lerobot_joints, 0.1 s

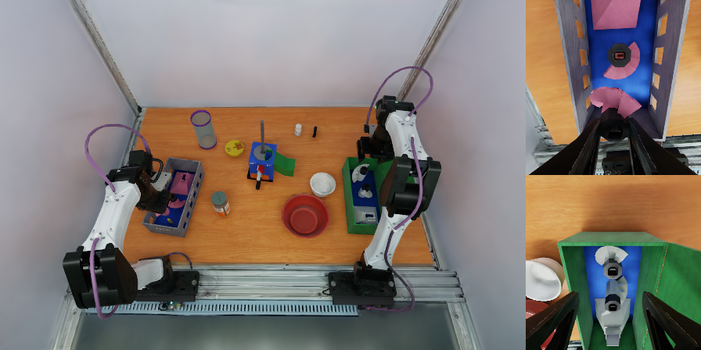R joints -8 115 105 -78 0 -5, 386 -362 138, 1 0 -100, -6 -100 0, 60. L joints 6 68 53 -66 -1 17, 212 332 132, 15 4 -99, -18 -98 -7, 27. Camera -160 -12 966, 51 2 -86, 1 -100 -1
{"right_j1.pos": -8.2, "right_j2.pos": 115.5, "right_j3.pos": 104.5, "right_j4.pos": -78.1, "right_j5.pos": 0.2, "right_j6.pos": -4.5, "right_grip.pos": 65, "left_j1.pos": 6.3, "left_j2.pos": 68.4, "left_j3.pos": 53.1, "left_j4.pos": -65.5, "left_j5.pos": -1.1, "left_j6.pos": 17.3, "left_grip.pos": 29}

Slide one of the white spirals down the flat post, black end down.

{"right_j1.pos": -8.2, "right_j2.pos": 115.5, "right_j3.pos": 104.5, "right_j4.pos": -78.1, "right_j5.pos": 0.2, "right_j6.pos": -4.5, "right_grip.pos": 64, "left_j1.pos": 6.6, "left_j2.pos": 69.1, "left_j3.pos": 52.7, "left_j4.pos": -66.6, "left_j5.pos": 0.1, "left_j6.pos": 16.5, "left_grip.pos": 22}
